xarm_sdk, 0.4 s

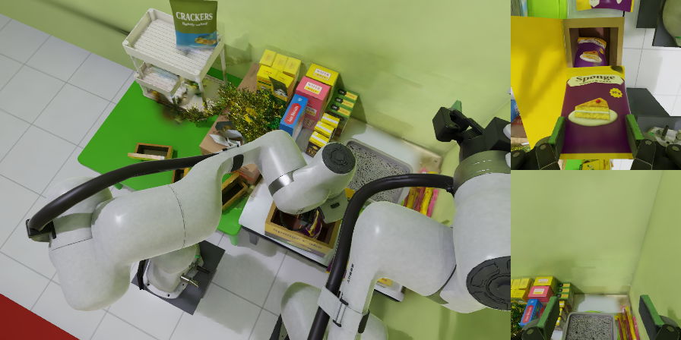R 370 -290 741, 91 0 -42, 0 -100 0, 91. L 251 -93 292, 0 3 -100, -100 -8 0, 72. Camera -68 -78 1239, 35 17 -92, 43 -90 0
right.set_servo_cartesian([369.8, -289.7, 741.4, -179.7, -65.1, -0.6])
right.set_gripper_position(850)
left.set_servo_cartesian([251.0, -93.1, 292.0, -179.9, 1.8, -85.2])
left.set_gripper_position(673)

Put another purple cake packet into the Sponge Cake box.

right.set_servo_cartesian([369.9, -289.8, 741.5, -179.5, -65.1, -0.7])
left.set_servo_cartesian([254.1, -103.3, 277.8, -180.0, -5.6, -85.6])
left.set_gripper_position(670)
